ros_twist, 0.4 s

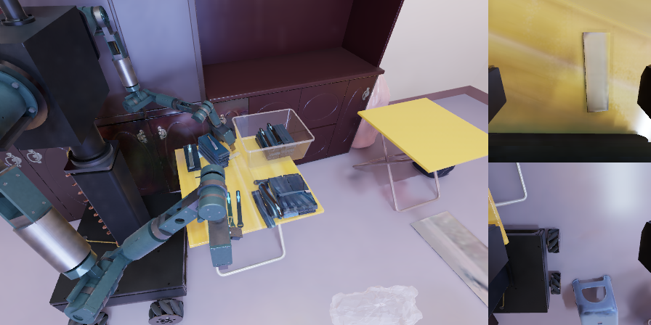R 426 -414 295, 0 -1 -100, 2 -100 1, 80. L 500 284 74, 29 17 -94, 49 -87 -1, 80. Camera 439 -738 920, 10 71 -69, 99 -14 0

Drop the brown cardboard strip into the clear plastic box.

right_twist: {linear: {x: 0.000, y: 0.000, z: 0.000}, angular: {x: 0.00, y: 0.00, z: 0.00}}
right_gripper: {position: 0.080}
left_twist: {linear: {x: 0.009, y: -0.001, z: -0.023}, angular: {x: 0.00, y: 0.00, z: -0.01}}
left_gripper: {position: 0.080}
